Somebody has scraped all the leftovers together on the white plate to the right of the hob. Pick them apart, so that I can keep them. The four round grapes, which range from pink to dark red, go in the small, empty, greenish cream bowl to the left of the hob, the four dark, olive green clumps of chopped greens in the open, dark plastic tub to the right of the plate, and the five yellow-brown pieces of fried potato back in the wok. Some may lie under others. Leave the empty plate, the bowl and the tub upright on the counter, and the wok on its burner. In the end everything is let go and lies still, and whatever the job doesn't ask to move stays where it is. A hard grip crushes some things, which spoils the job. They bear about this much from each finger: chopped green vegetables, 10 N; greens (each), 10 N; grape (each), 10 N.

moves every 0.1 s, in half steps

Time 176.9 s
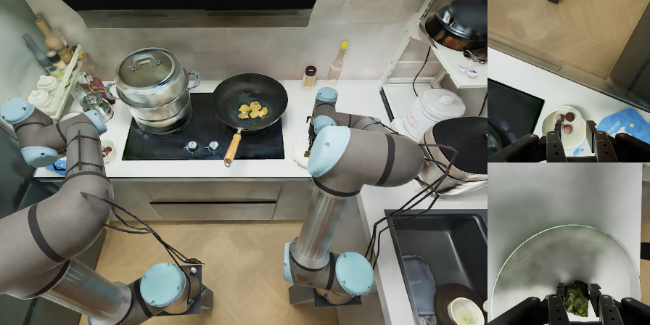C560 R579763408500598481499481402033 L344721388499598521407507463034

R501498502
R501486504500500500493
R500476508
R500460506
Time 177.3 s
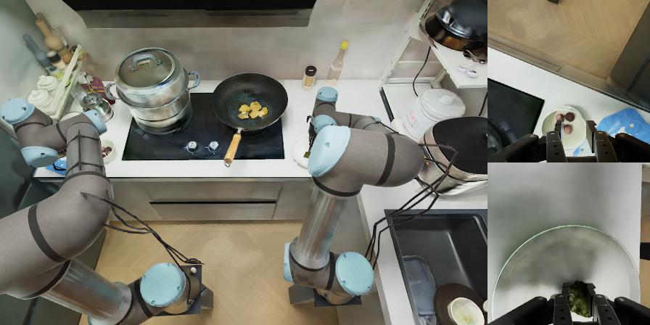C560 R579762408500598480499480402024 L344721388499598521407507463034

R500446506
R519422515509516498500
R539402524516530496500
R567394537522544495500
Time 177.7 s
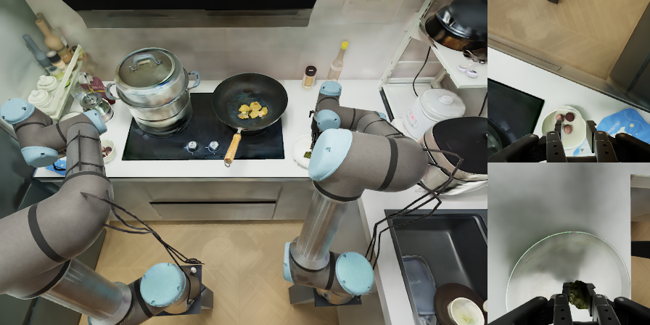C560 R581754410499599483494483402024 L344721388499598521407507463034

R587390547526552494500
R602394554528558495500
R611396559531560493500
R587422547524546496500
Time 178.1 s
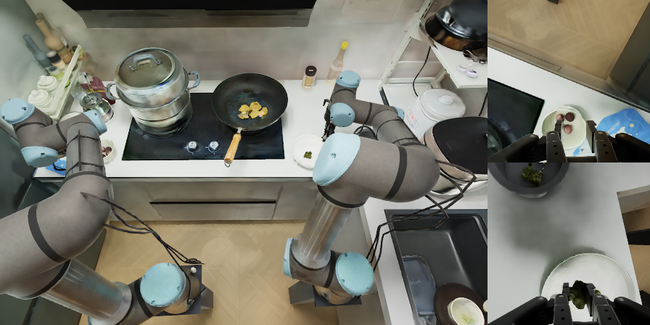C560 R592742416499600494472494404024 L344721388499598521407507463034

R562444532517532496500
R534466519511518499500
R518480511506508500500
R507488506
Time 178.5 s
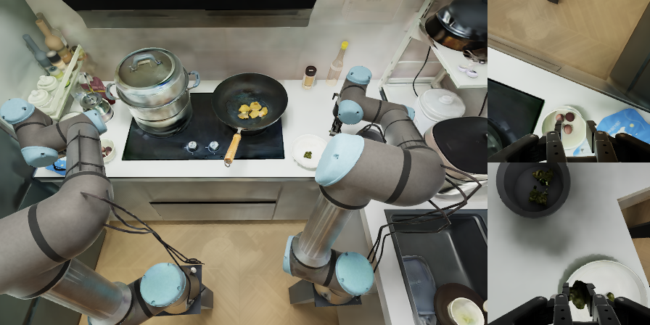C560 R598737419500600499462499407024 L344721388499598521407507463034

R503492503
R501494502
hold
hold
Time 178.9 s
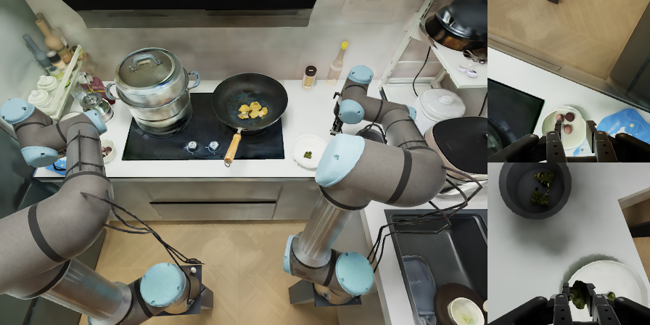C560 R598736419500600500462500408024 L344721388499598521407507463034

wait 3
R510506500500498498500
R546516507500492494500
R594530511501482486500
R649546515501472480500
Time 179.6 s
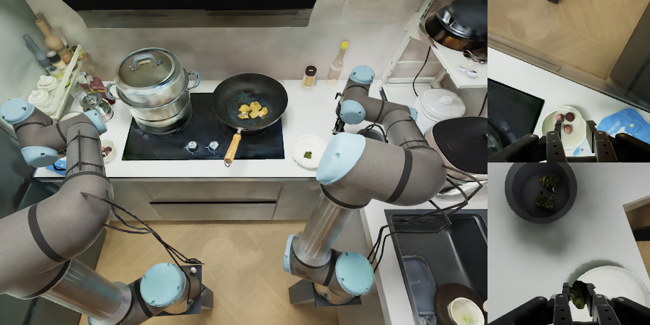C560 R603737420502600501465502406024 L344721388499598521407507463034

R695556514499462473500
R721562506498458468500
R726562495494458467500
R707556488493462469500
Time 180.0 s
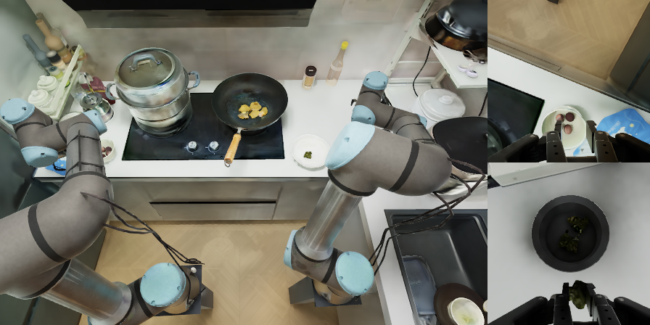C560 R628744421514599502481505402024 L344721388499598521407507463034

R664544485491470477500
R611532486494480484500
R565520489496488491500
R534512494497494495500
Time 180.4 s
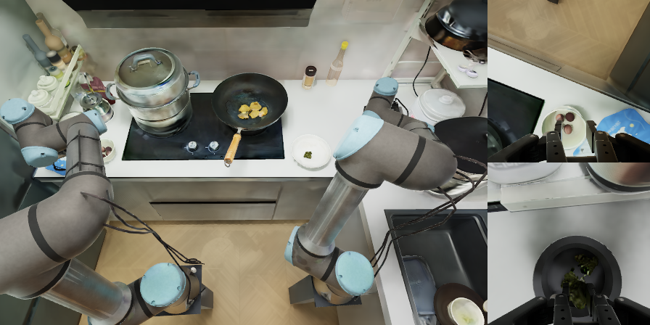C560 R643748420522598501491503400024 L344721388499598521407507463034

R517508496
R507506496
R505506497
R503504497
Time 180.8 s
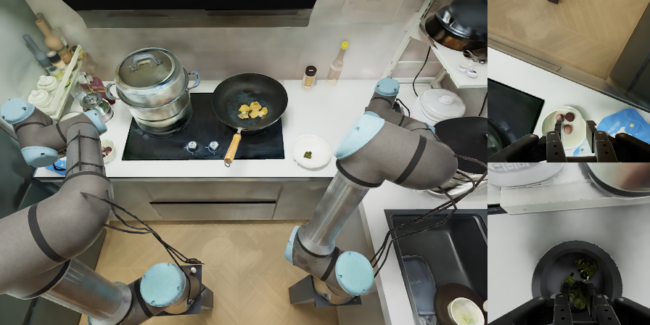C560 R645748420523597501492503400024 L344721388499598521407507463034

hold
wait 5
R503510505
R508520508
R512530511
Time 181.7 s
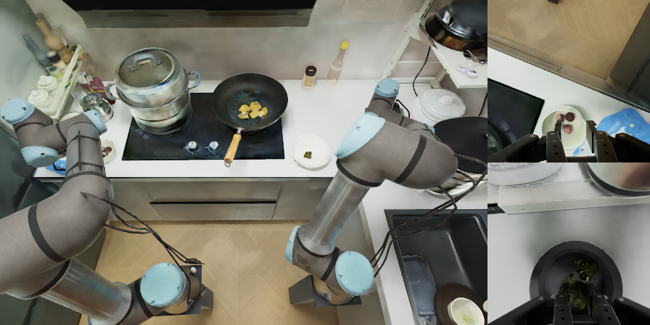C560 R645750420522597501492502400024 L344721388499598521407507463034

R517536515
R515532514
R517534515
R517534515
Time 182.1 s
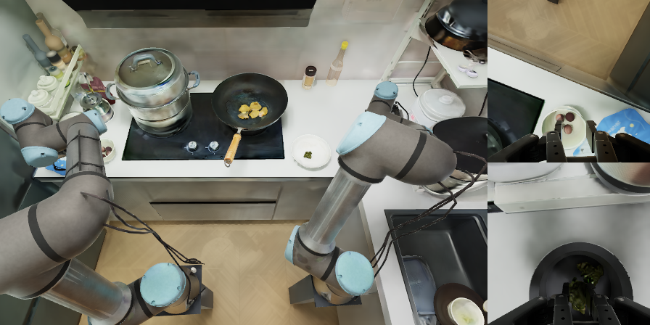C560 R647754421522597501492502400024 L344721388499598521407507463034

R518536517
R518540517
R517534515
R514530512
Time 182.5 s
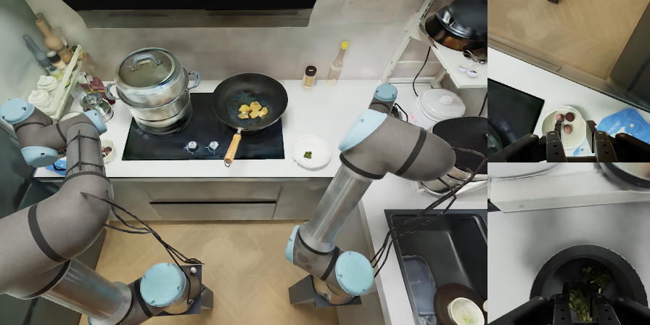C560 R649759423522597501492502400024 L344721388499598521407507463034

R510526509
R509520506500500500511
R505514503500500500511
R503506503500500500511
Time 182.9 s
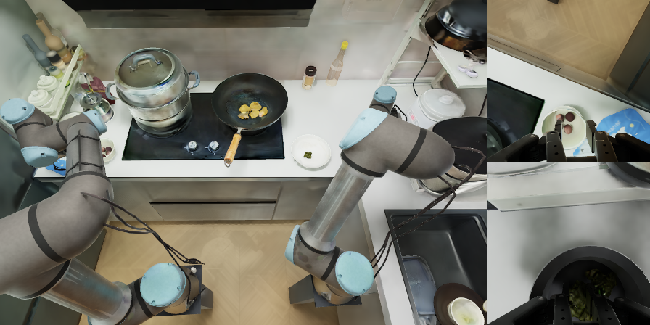C560 R650761423522597500492502400026 L344721388499598521407507463034

R501500502500500500511
R491454502502500500506
R481408501
R465380493502500500517
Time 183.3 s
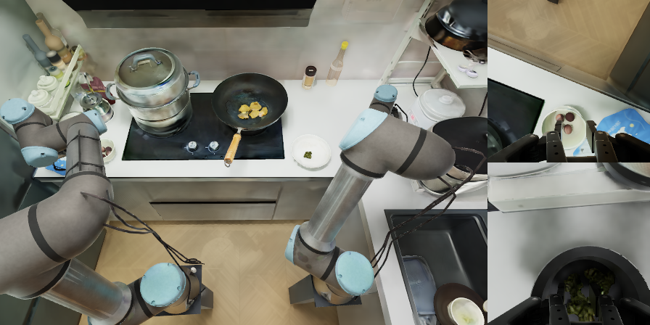C560 R649758423522598500492502400034 L344721388499598521407507463034

R450366487502500500517
R430376474500500500517
R416388465500500500517
R429418470500500498509
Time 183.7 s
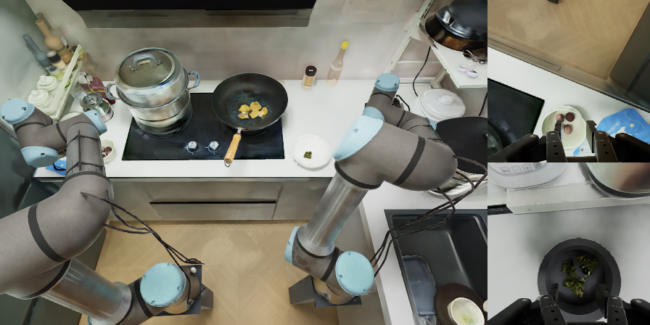C560 R642743420522598501492503400051 L344721388499598521407507463034

R450448477
R470470486
R485484494
R493490496
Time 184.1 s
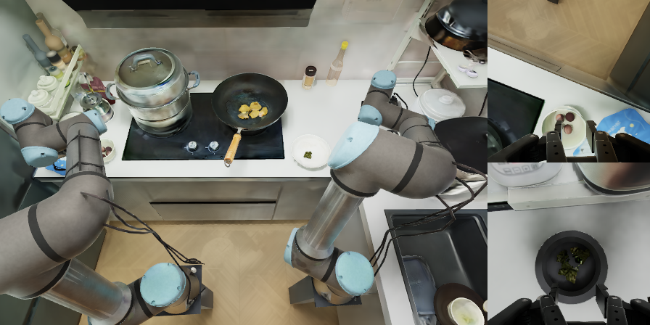C560 R637738418523597501492503400051 L344721388499598521407507463034

R496494499
R498496500
hold
hold
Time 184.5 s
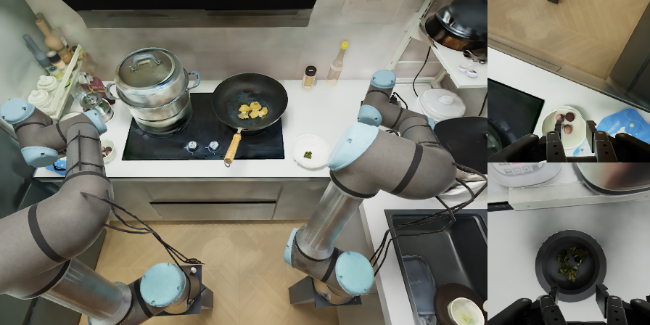C560 R636738418523597501492503400051 L344721388499598521407507463034

hold
R462510503501498504500
R361534502502498515500
R237562490503498528500
R254558488502498525500
R182570460500500533500
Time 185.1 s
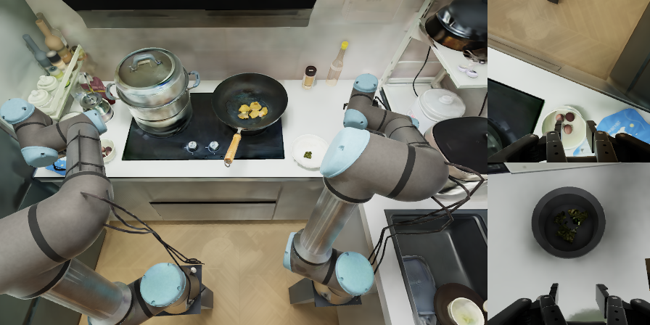C560 R614743418515599502492503400051 L344721388499598521407507463034

R258552462500500525500
R233556439497500528500
R305542449497500520500
R326536446496500517500
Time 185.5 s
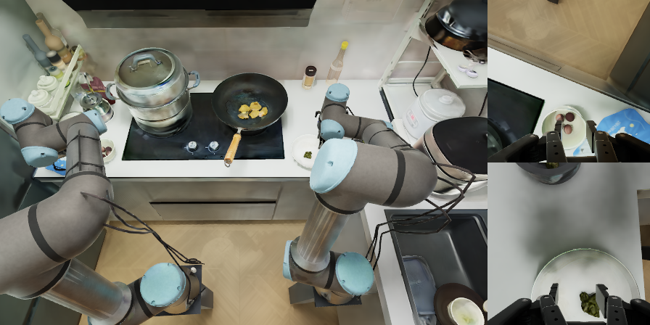C560 R584750412504600501492502400051 L344721388499598521407507463034

R384524461497500512500
R426516473498500508500
R458508485
R479504493
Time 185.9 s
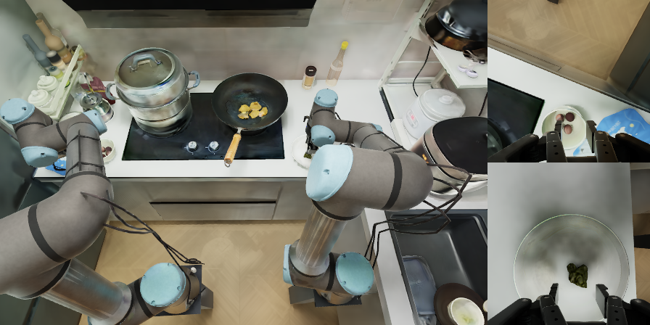C560 R573752408500600500492500400051 L344721388499598521407507463034

R490502498
R496502499
hold
hold
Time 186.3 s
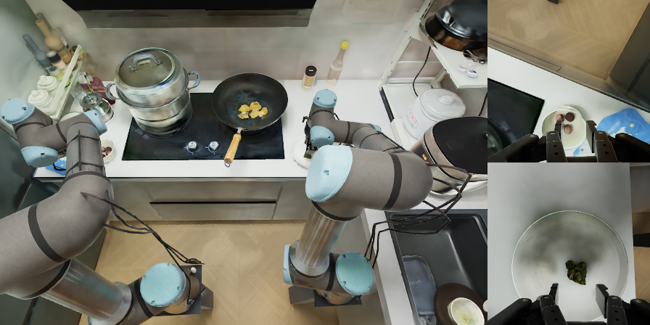C560 R572752408500600500492500400051 L344721388499598521407507463034

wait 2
R506506500500500500491
R511514497500500500491
R514522493498500500491
R516528492
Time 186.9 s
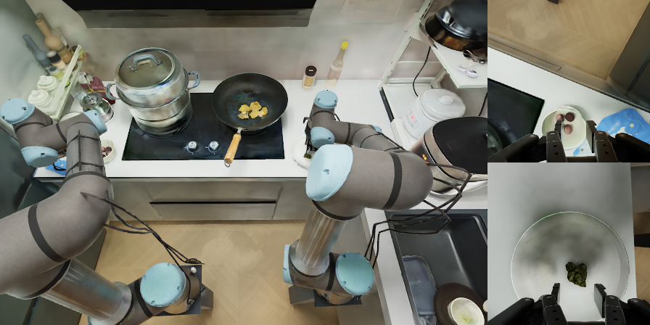C560 R572753408500600500492500400044 L344721388499598521407507463034

R515532491498500500495
R512534493
R509538496
R507540498
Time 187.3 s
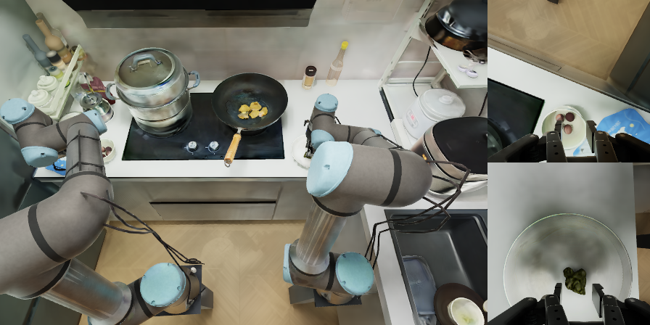C560 R574757407500600500492500400042 L344721388499598521407507463034

R504542499
R502544499
R502540499
R502536499
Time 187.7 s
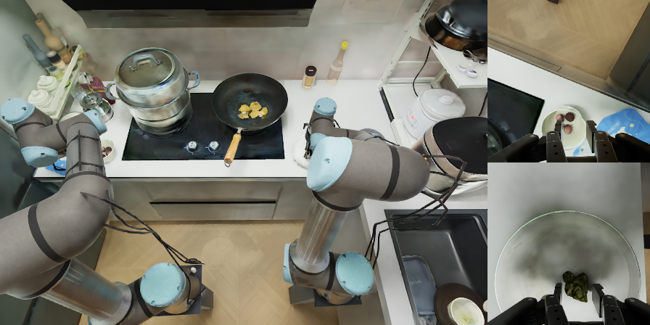C560 R574762407500600500492500400042 L344721388499598521407507463034

R502526499
R502518499
R500512498
R500508498
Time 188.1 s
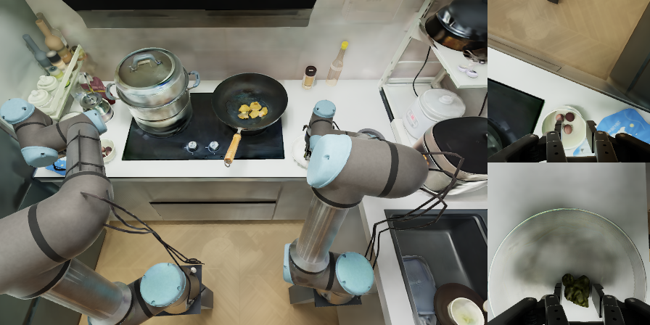C560 R574764407500600500492500400042 L344721388499598521407507463034

R500504500500500500487
R500502500500500500487
R500498502500500500487
hold
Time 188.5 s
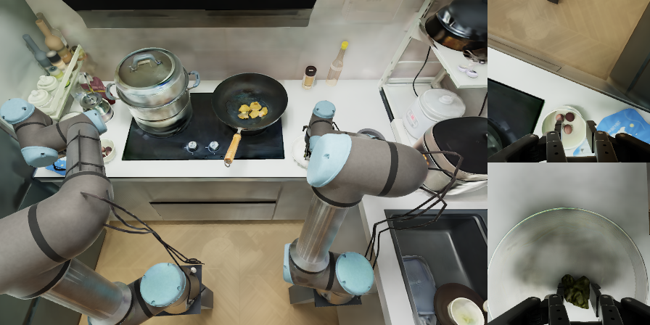C560 R574765407500600500492500400032 L344721388499598521407507463034

R500486502500500500494
R500474502
R501458502
R501444504
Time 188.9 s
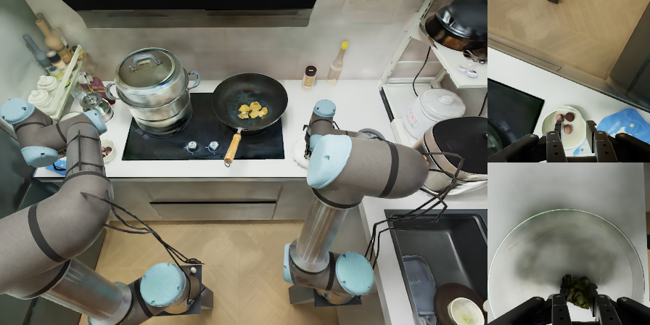C560 R574763407500600499492499400029 L344721388499598521407507463034

R527418517502516500500
R552394530502530500500
R586382544502544500500
R610376556500552500500
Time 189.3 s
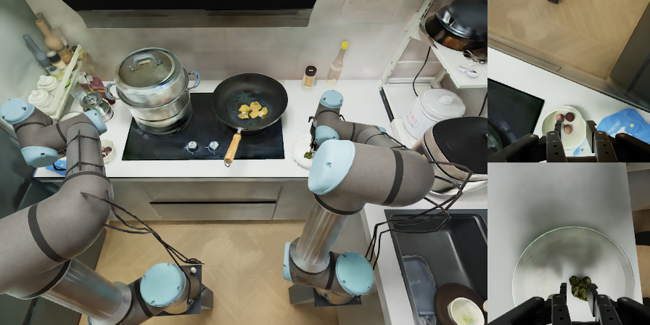C560 R580753410500600500482500402029 L344721388499598521407507463034

R591402548500542500500
R600406552500544500500
R610408554500548500500
R588428545502538500500
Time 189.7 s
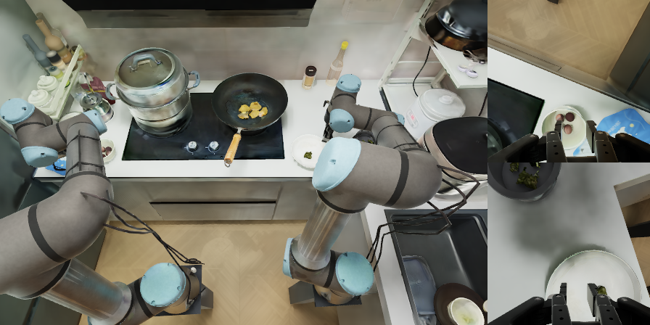C560 R592741416500600499464499407029 L344721388499598521407507463034

R564448533500528500500
R539468518500516500500
R518482509500508500500
R509490504
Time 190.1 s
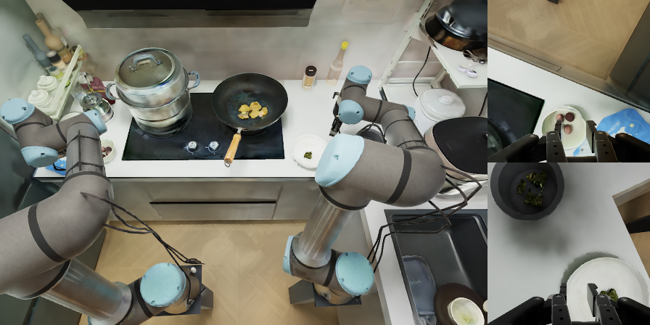C560 R598737419500600500456499410029 L344721388499598521407507463034

R503494503
R501496502
hold
hold
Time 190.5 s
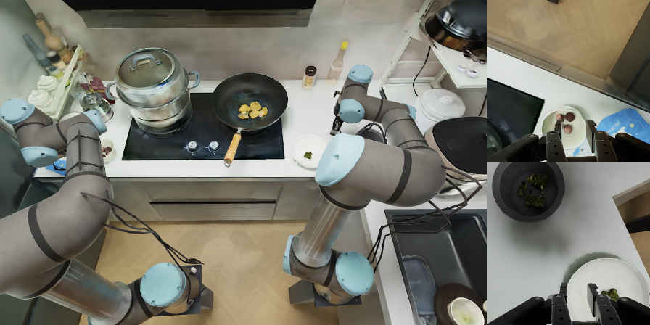C560 R598736419500600500455500411029 L344721388499598521407507463034

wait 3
R462522488500486500500
R384568461500456500500
R310610426500426500500
R328598430500432500500
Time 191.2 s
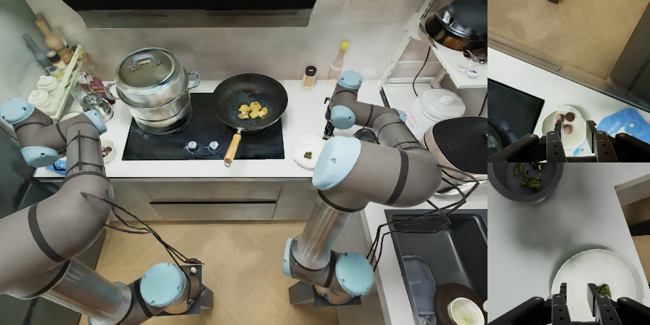C560 R587742416500600499468499405029 L344721388499598521407507463034

R336592424500434500500
R390562444500456500500
R431538462502472500500
R462520478502484500500
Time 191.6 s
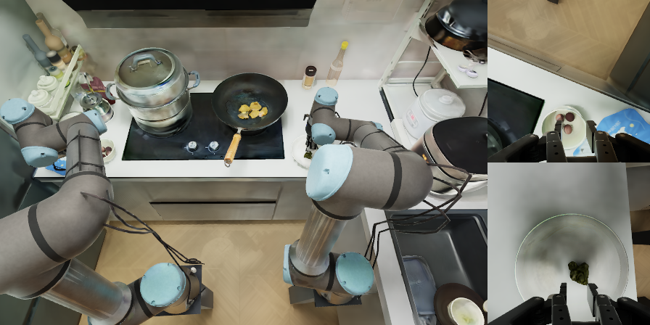C560 R572751409500600499489499401029 L344721388499598521407507463034

R480508489502492500500
R491504494
R495500497
hold
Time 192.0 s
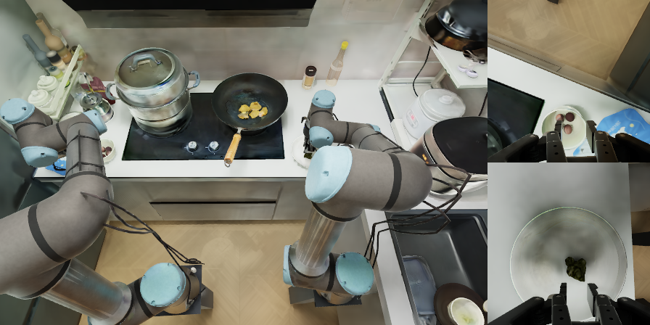C560 R570752407500600500492500400029 L344721388499598521407507463034

hold
hold
hold
hold
R508506500498502500512
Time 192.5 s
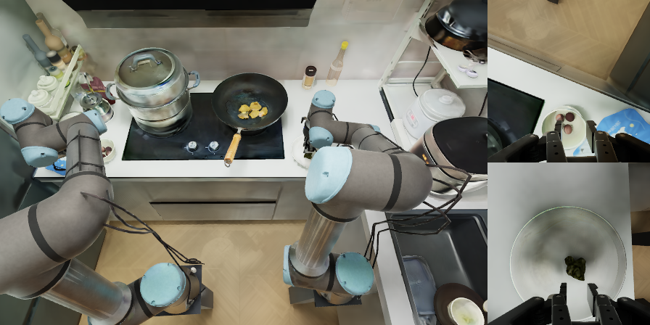C560 R570752407500600500492500400029 L344721388499598521407507463034

R515514498498504500512
R519520497498504500512
R524528496500506500512
R522534495500506500507
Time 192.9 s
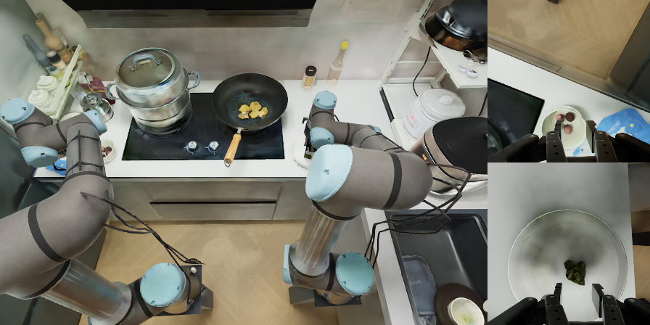C560 R572754407500600500491500400041 L344721388499598521407507463034

R517536496
R513540497
R509542498
R504544499
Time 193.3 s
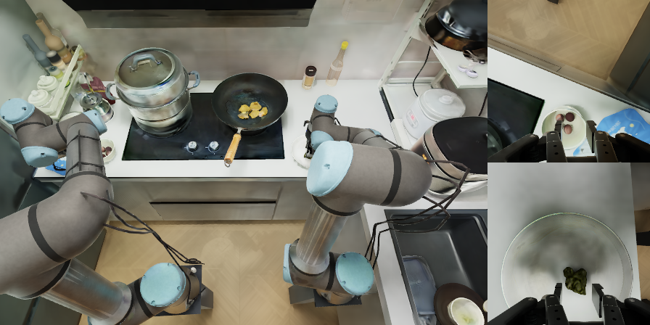C560 R574758407500600500489500401041 L344721388499598521407507463034

R502546499
R502542499
R500538498
R500528498
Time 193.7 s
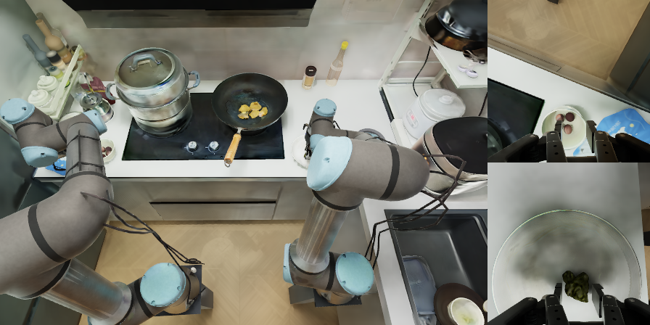C560 R574763407500600500489500401041 L344721388499598521407507463034

R500520498
R500514498
R500510500
R500506500500500500484
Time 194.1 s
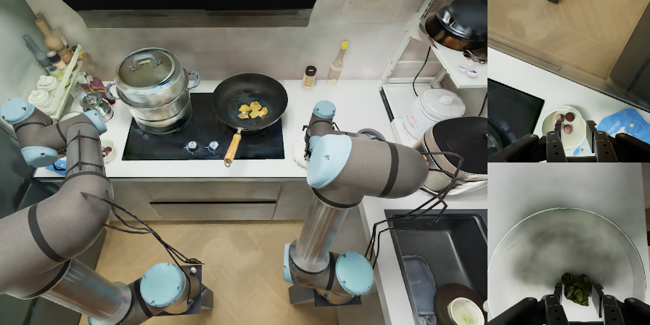C560 R574765407500600500489500401041 L344721388499598521407507463034

R500502500500500500484
R500498502500500500484
R501496502
R501486502500500500490
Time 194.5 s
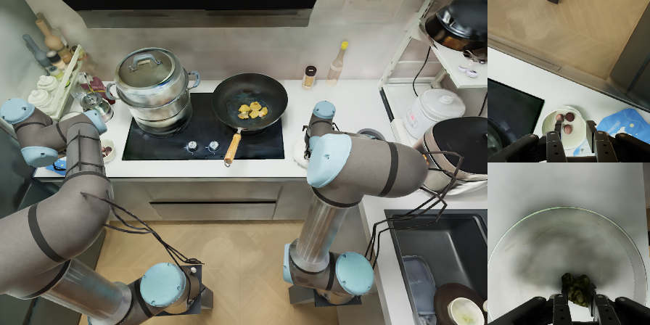C560 R574765407500600500489500401026 L344721388499598521407507463034

R501474502
R501458502
R499444504
R527418517500514498500
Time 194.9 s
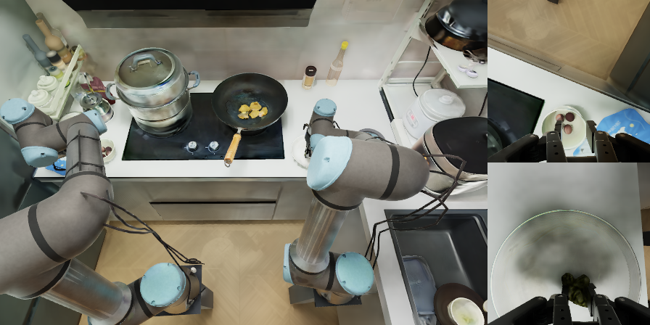C560 R574761407500600500489500401025 L344721388499598521407507463034

R554394530500530498500
R588380545500544498500
R612374557500552500500
R594402546500542500500
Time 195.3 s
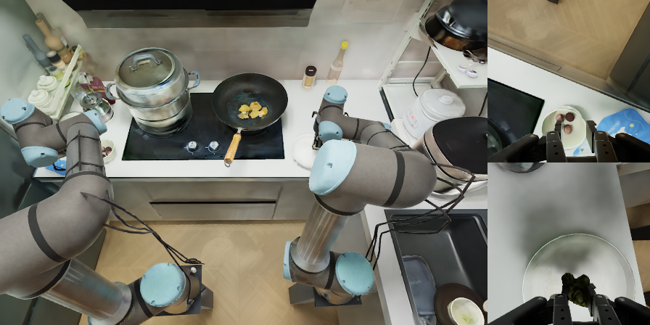C560 R582749411500600500474500404025 L344721388499598521407507463034

R605406551500544500500
R612408555500546500500
R590428545502538500500
R566448533500528500500
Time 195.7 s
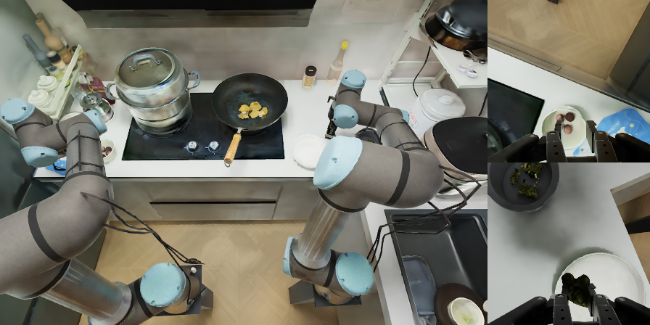C560 R595739417500600500457500410025 L344721388499598521407507463034

R539470518500516500500
R520482509500508500500
R509490504
R503494503
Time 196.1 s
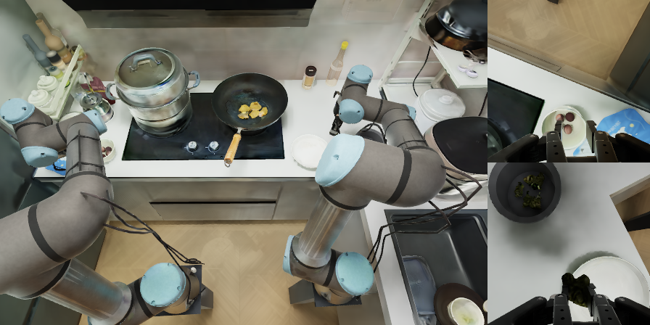C560 R598736419500600500452499412025 L344721388499598521407507463034

R502496500
hold
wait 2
R556516508502498492500
R685554518504498474500
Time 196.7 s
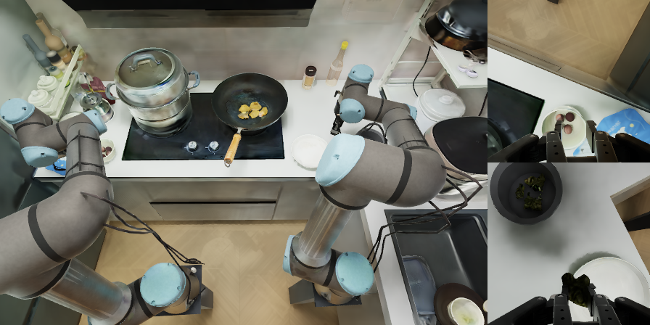C560 R600736419501600500452500412025 L344721388499598521407507463034

R811588510503500455500
R783582505502500459500
R717564497500500469500
R687554485499500473500
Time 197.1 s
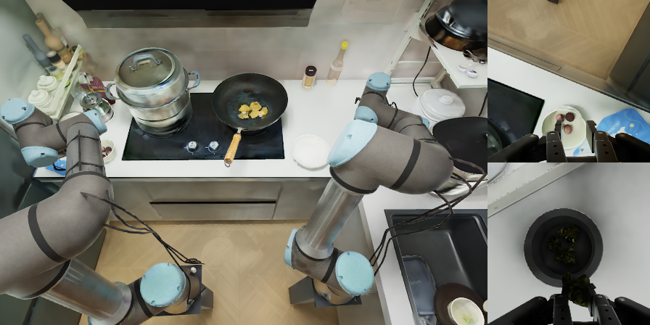C560 R632745421516599502453509412025 L344721388499598521407507463034

R623536485498500483500
R585526488499500487500
R549516492500500494500
R524510494
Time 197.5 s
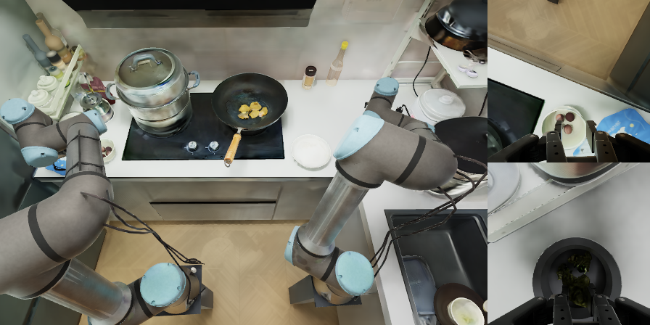C560 R644748420522598501454512412025 L344721388499598521407507463034

R511508497
R505506497
R500506498
hold
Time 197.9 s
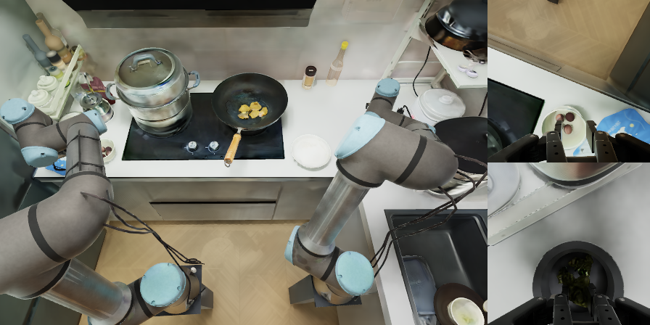C560 R645748420522597501454512412025 L344721388499598521407507463034

hold
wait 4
R499508496
R500520490
R500530485
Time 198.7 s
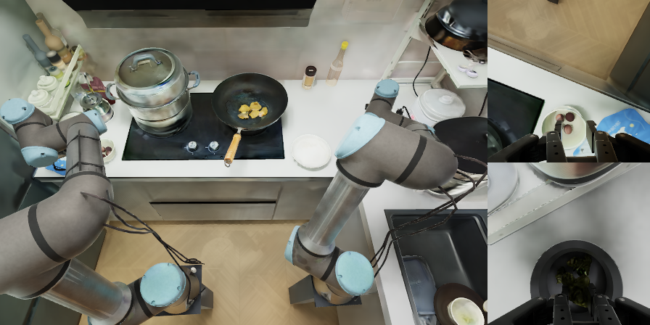C560 R645750419522597501454512412025 L344721388499598521407507463034

R502538482
R503542480
R503542480
R504538484
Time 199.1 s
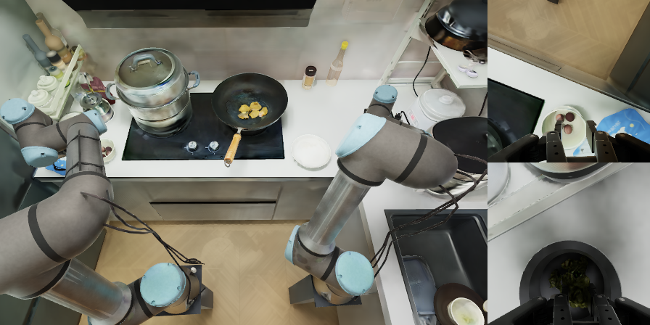C560 R645754417522597501454512412025 L344721388499598521407507463034

R505532489
R503524495500500500511
R505518497500500500511
R502510499500500500511
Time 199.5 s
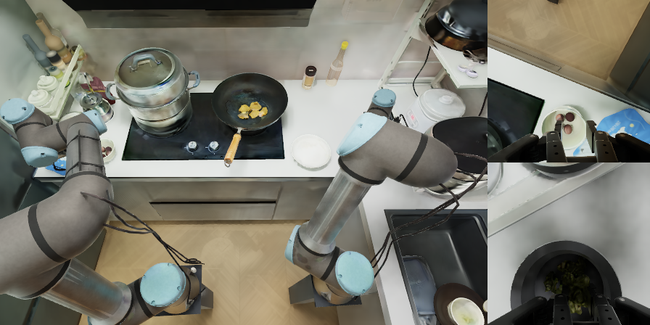C560 R645758416522597501454512412027 L344721388499598521407507463034

R502504499500500500511
R492456498500500500506
R482410500
R478366490
